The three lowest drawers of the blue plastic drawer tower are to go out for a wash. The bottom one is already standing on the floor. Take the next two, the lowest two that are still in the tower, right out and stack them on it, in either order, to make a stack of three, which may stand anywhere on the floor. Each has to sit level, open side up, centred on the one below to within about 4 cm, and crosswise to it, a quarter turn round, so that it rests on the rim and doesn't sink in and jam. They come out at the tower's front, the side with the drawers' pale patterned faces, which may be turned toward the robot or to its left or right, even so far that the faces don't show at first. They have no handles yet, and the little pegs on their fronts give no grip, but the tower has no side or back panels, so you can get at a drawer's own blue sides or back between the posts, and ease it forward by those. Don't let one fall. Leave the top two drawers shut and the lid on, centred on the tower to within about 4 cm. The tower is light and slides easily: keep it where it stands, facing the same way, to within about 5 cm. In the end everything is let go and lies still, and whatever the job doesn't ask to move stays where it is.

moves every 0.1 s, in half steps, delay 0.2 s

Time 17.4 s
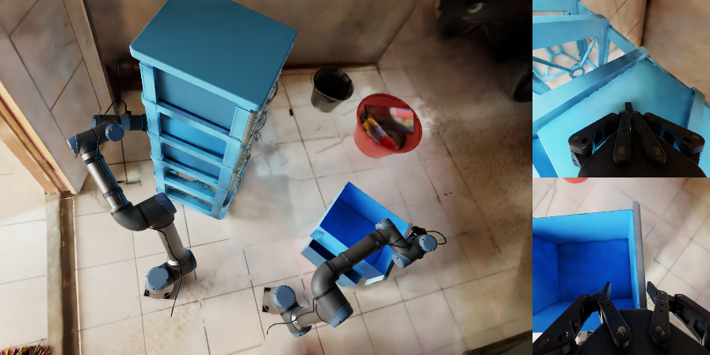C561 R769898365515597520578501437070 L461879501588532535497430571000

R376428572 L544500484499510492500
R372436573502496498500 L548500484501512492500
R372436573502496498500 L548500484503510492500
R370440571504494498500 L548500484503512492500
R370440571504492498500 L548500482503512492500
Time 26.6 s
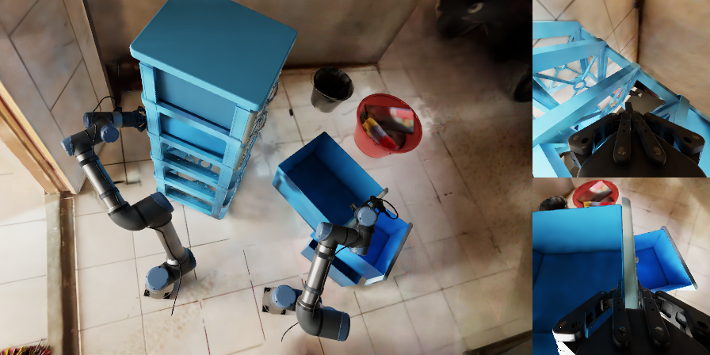C561 R702859386538586534563503422028 L449879505582538542499427568000

R515508409502556498490
R510508418502556498490
R508506422502558498490
R506506435502558500490
R507504443502558500490
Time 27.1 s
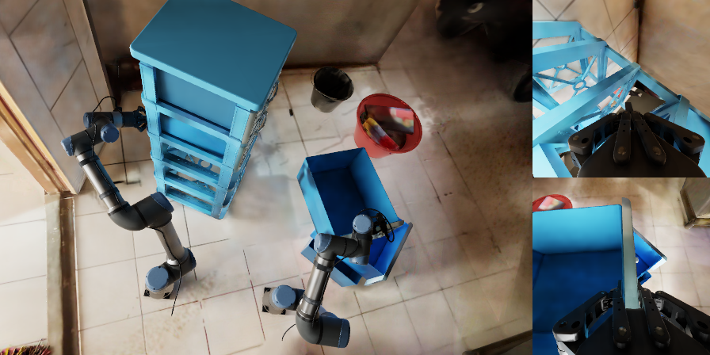C561 R706862365549586514523503403028 L449879505582538542499427568000

R507506457502558500490
R507508463502558500490
R509508475502556498490
R510506481502554498490
R511504493500546500490
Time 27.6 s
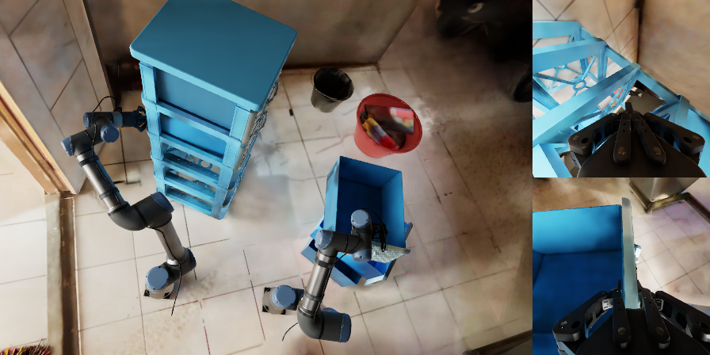C561 R707864354550586491478503402028 L449879505582538542499427568000

R511502494502542500490
R512502500500532500490
R510502501502526498490
R508502503500516500490
R506500501502512500490
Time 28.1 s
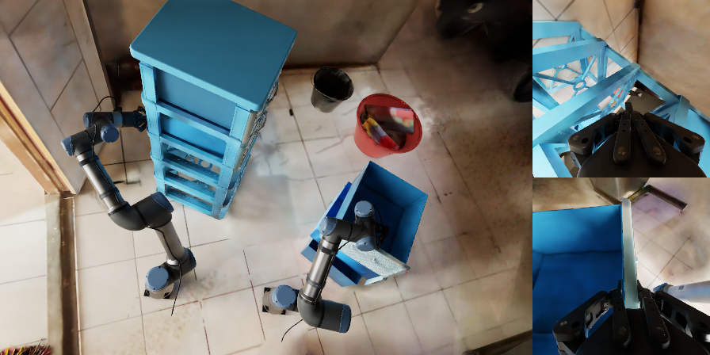C561 R709865352545586475448503415028 L449879505582538542499427568000

R504498501500506500490
hold
hold
hold
hold
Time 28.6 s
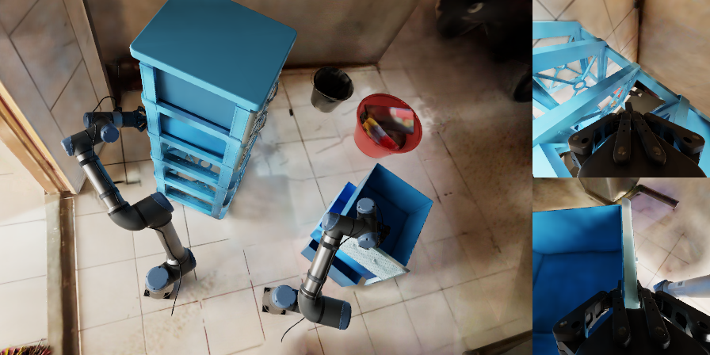C561 R710866352543586472442502419028 L449879505582538542499427568000

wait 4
R500504500
R498508502
R499522504
R499532506500502500490
R499540506
R499542508
R499536506
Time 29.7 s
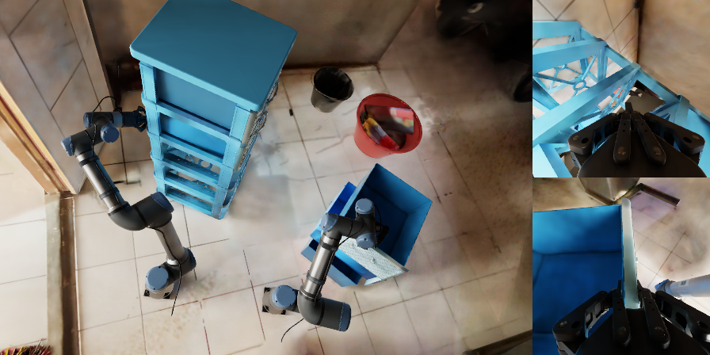C561 R710869353544586472442503419028 L449879505582538542499427568000

R498528502
R498518500
R500516500
R500510500
R500508498
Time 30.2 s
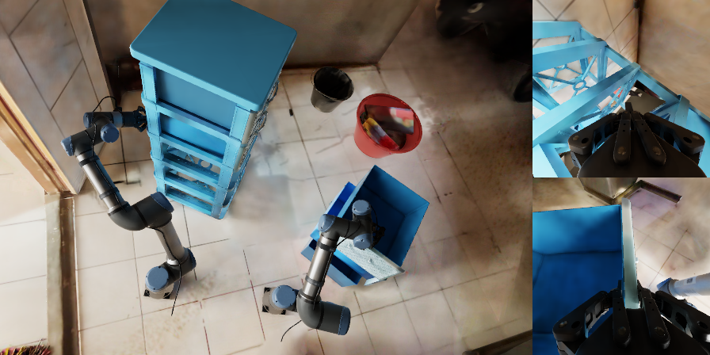C561 R710875354544586472441504419028 L449879505582538542499427568000

R500506498
R500504498
hold
hold
hold
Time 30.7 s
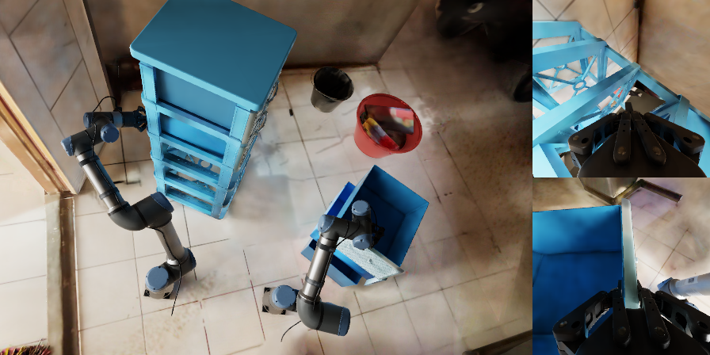C561 R710876354544586472441504419028 L449879505582538542499427568000

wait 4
R498502500500502500540
R498500500500502500540
R498500500500502500540
R500498502500500500532
R496494502500500500520
R495490505500500500506
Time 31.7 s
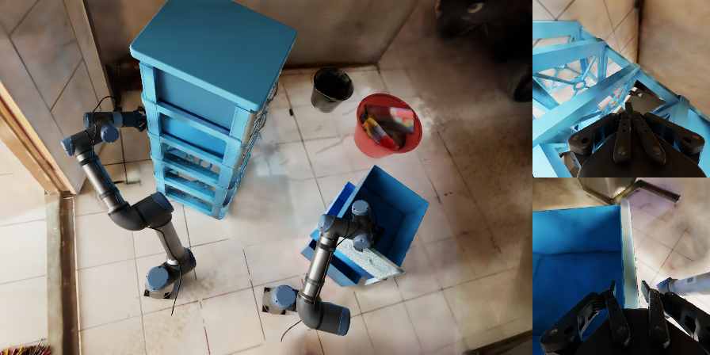C561 R710876354543586471440503420058 L449879505582538542499427568000

R485474510
R480462515
R471442522
R467434524
R465428527
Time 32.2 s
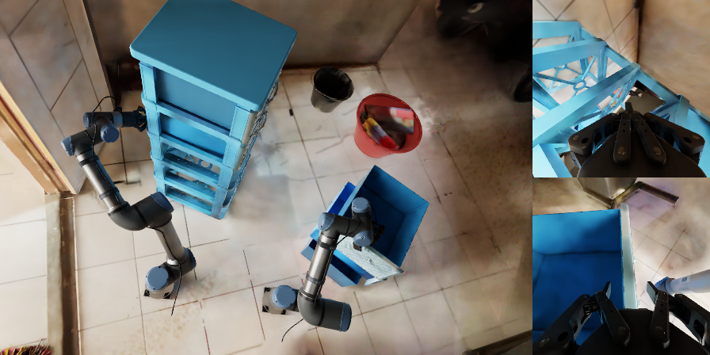C561 R707871356543586471440503420070 L449879505582538542499427568000

R465430525
R469440522
R474450519
R483470512
R489480509
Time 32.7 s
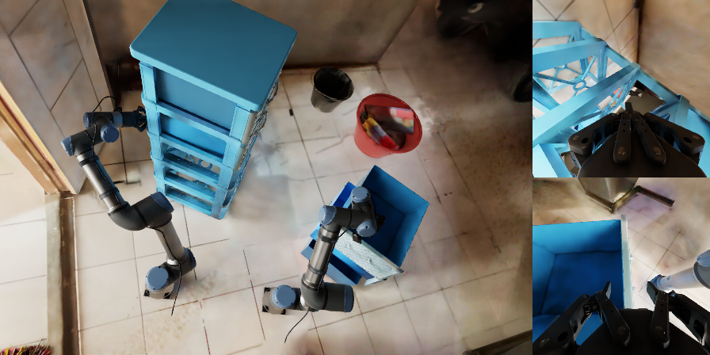C561 R700856361543586471440503420070 L449879505582538542499427568000

R495492505
R497496504
hold
hold
hold
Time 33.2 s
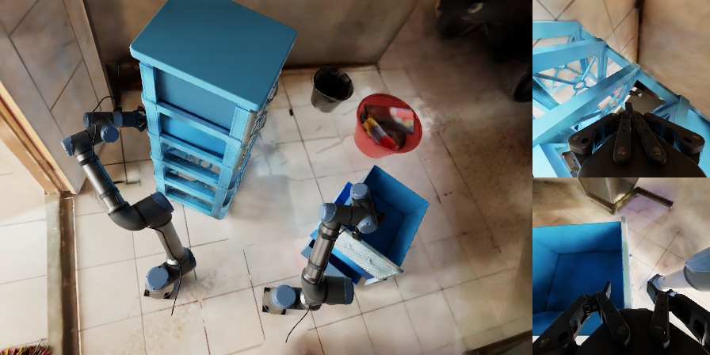C561 R698853362543586471440503420070 L449879505582538542499427568000

hold
L498500498
L494500497
L485500490500500500520
L476500487500500500520
L465504480500500500540
L461504479500500500540
L461504479500500500540
L465502482498500500539
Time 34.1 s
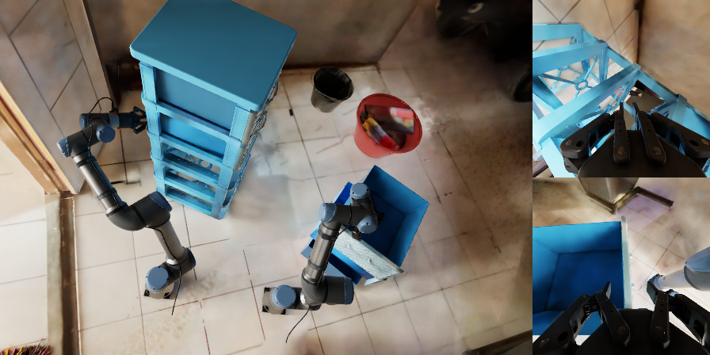C561 R698853362543586471440503420070 L444878502582538542499427568026

L476502487500500500526
L485502492500500500514
L494504497
hold
hold
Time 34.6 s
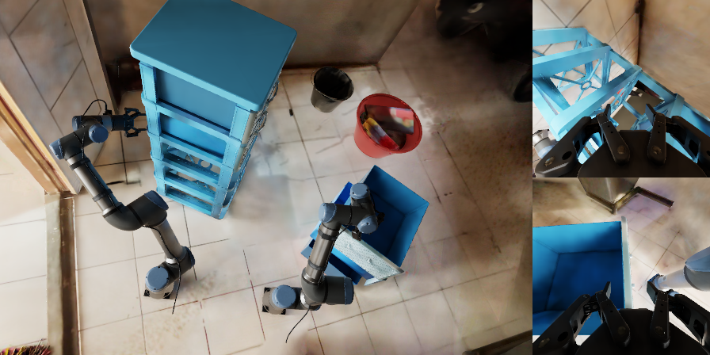C561 R698853362543586471440503420070 L439878499582538542499427568070

hold
hold
hold
hold
hold
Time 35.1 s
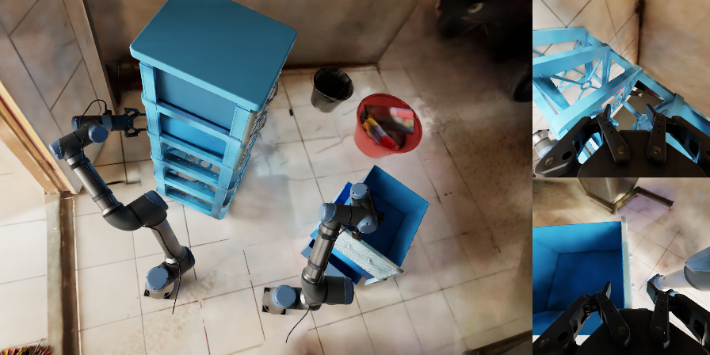C561 R698853362543586471440503420070 L438878499582538542499427568070

hold
hold
hold
hold
hold
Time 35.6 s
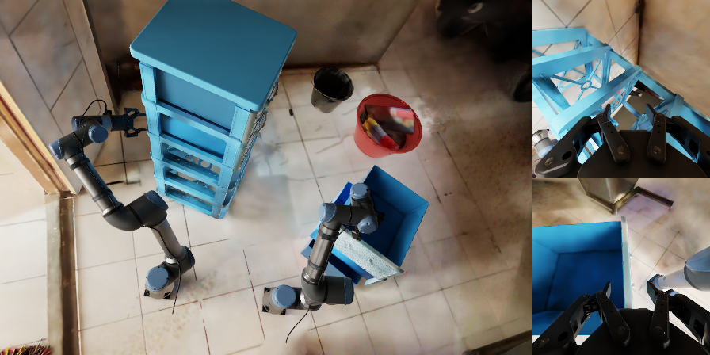C561 R698853362543586471440503420070 L438879499582538542499427568070

hold
hold
hold
hold
hold
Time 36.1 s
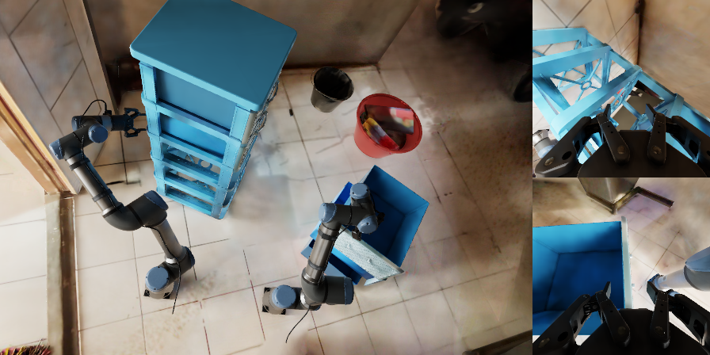C561 R698853362543586471440503420070 L438879499582538542499427568070

done
